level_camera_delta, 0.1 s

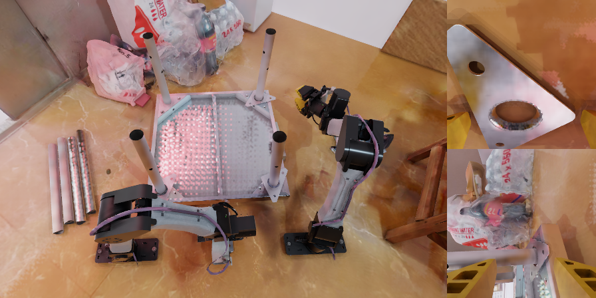R 307 756 707, -58 19 79, 21 98 -8, 49. L -8 883 196, 0 98 18, -100 1 -8, 93. Camera 900, 0 86 51, 100 0 0

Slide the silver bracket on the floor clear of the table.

R477484499506488514501 L500500500500500500501
